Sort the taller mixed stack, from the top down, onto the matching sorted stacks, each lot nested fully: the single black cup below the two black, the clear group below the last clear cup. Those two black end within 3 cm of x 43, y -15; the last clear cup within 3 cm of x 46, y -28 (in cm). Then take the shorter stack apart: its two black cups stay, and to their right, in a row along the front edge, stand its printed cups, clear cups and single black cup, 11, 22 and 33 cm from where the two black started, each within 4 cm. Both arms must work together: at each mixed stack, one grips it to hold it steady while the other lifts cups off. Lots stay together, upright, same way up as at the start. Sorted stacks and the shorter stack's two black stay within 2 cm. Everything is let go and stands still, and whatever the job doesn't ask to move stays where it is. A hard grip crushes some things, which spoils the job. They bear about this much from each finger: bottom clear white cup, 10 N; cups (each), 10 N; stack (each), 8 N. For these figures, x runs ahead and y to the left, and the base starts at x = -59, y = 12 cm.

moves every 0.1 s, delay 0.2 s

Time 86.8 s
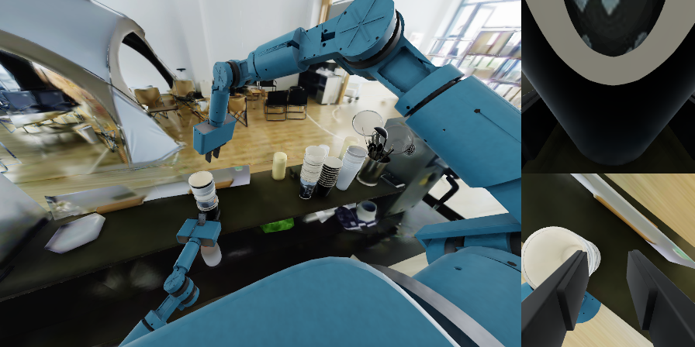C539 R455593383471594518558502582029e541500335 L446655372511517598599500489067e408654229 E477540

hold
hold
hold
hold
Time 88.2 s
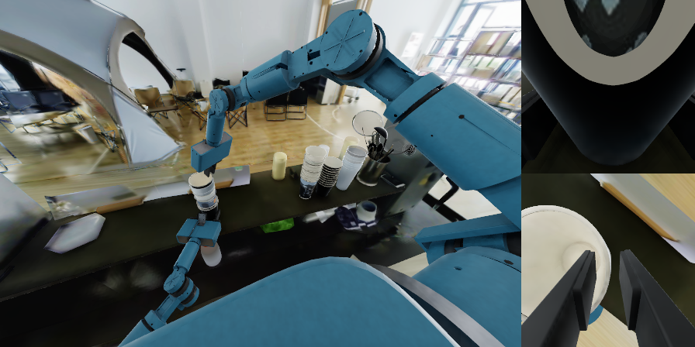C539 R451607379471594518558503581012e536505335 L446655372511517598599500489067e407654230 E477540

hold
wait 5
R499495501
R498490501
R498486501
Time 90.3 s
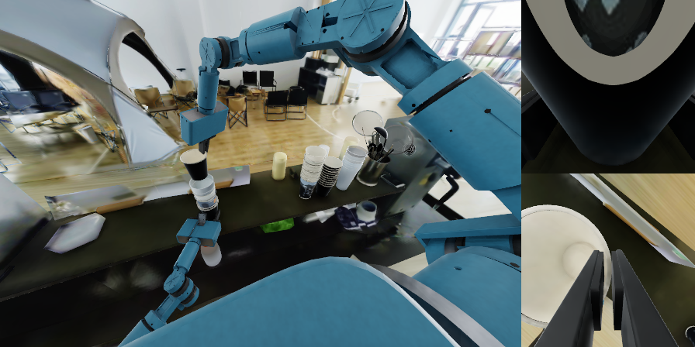C539 R451581379471594518558502582005e539497330 L446655372511517598599500489067e407654230 E477540

hold
R506500501500503500500
R512499501500506500500
R523499503500511500500
R532499505500516500500
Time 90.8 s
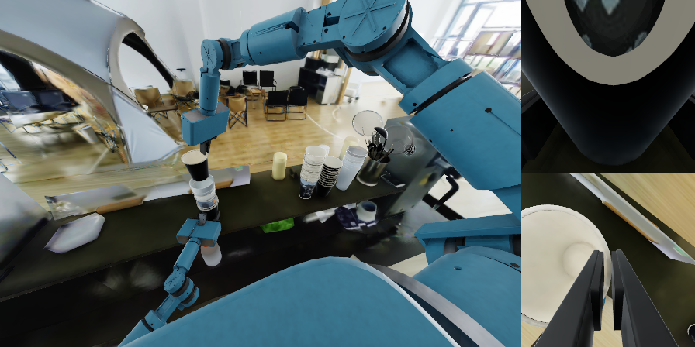C539 R452582379471594518560503580005e540496330 L446655372511517598599500489067e407654230 E477540

R541501506501519500500
R547503506501521500500
R546510506500520500500
R540516505500519500500
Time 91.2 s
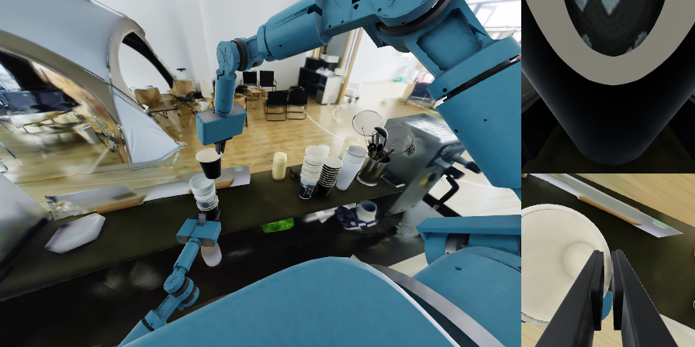C539 R467583381477594525579503562005e546489325 L446655372511517598599500489067e407654230 E477540

R540525505500520500500
R542533505500521499500
R542535504500520499500
R543536504500520500500
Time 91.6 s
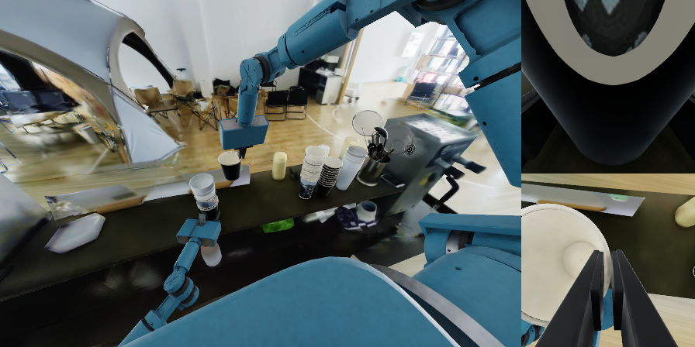C539 R485592384485594531594503534005e550484321 L446655372511517598599500489067e407654230 E477540

R543536504500520500500
R543536504500520499500
R543537504500520499500
R542537504499520499500e494512513
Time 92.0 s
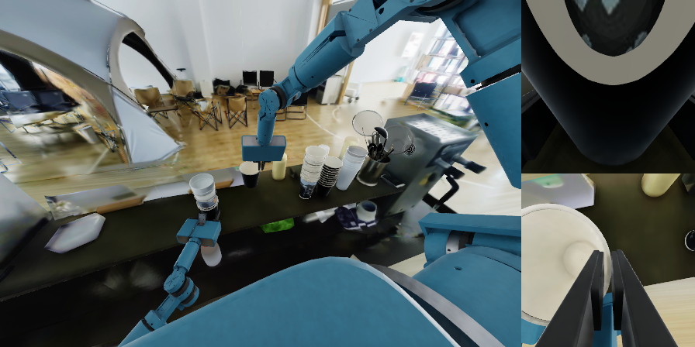C539 R504607386495594535600504503005e548485320 L446655372511517598599500489067e407654230 E477540

R542536503499519500500e495514516
R541536504500519500500
R541536504500520499500
R538533503500518499500
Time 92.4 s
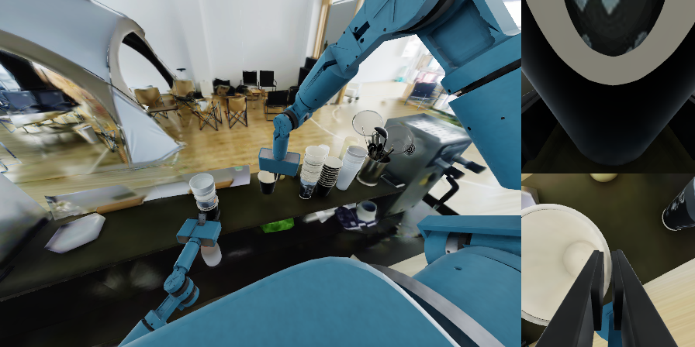C539 R522622388506594534596504473005e545491325 L446655372511517598599500489067e407654230 E477540

R525528501499511500500
R511523500499504500500
R503518499
R501514499
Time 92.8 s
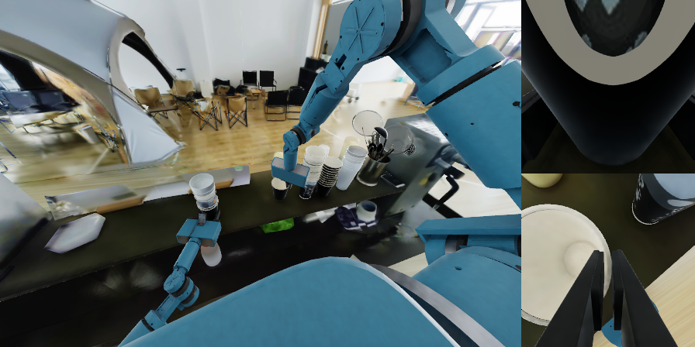C539 R534635390513594532588503453005e541498331 L446655372511517598599500489067e407654230 E477540

R500508499
R500502499
hold
hold
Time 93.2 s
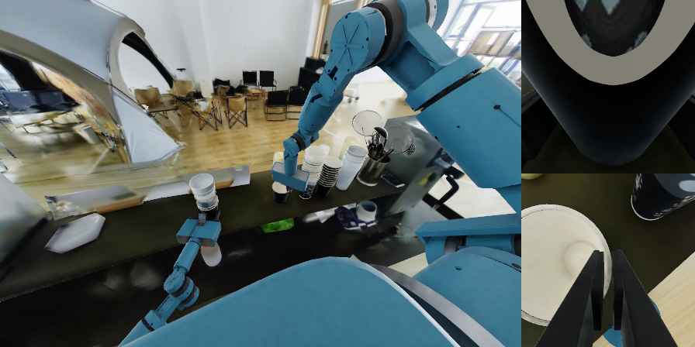C539 R535640390514594532588503452005e540501333 L446655372511517598599500489067e407654230 E477540

R499500500500500500518
R499500500500500500518
R500500500500500500509
hold
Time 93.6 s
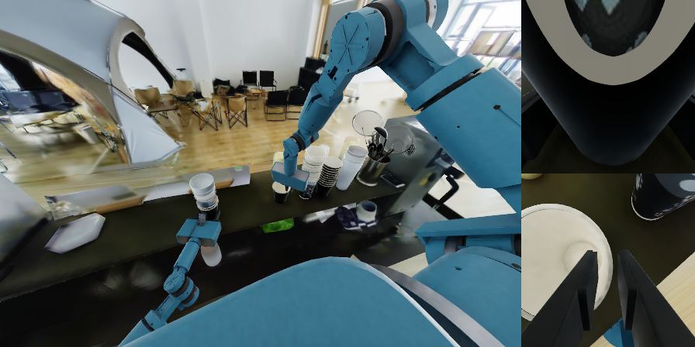C539 R535640390514594532588503452018e540501333 L446655372511517598599500489067e407654230 E477540

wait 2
R500495500
R500491500
R500484500
R500479500
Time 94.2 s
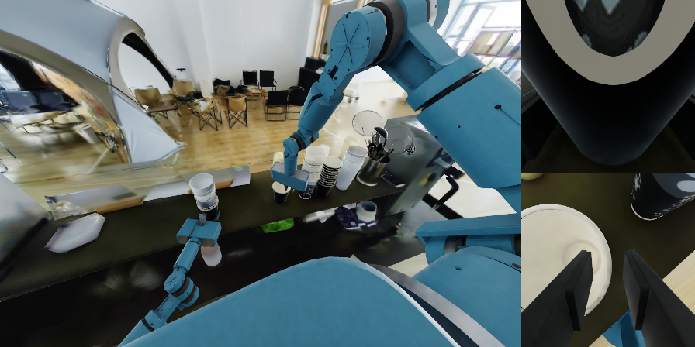C539 R535639390514594532588503452023e540501332 L446655372511517598599500489067e407654230 E477540

R499482501
R499488501
R500494500
R500498500
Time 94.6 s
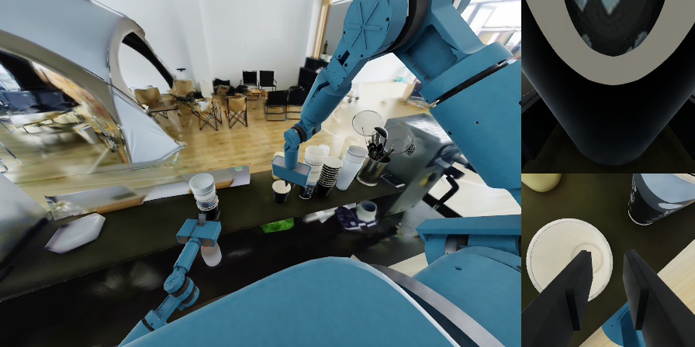C539 R535632390514594532587503452023e542496329 L446655372511517598599500489067e407654230 E477540

hold
hold
R497493500500499500507
R494486500500500500507
R487485501500494500500
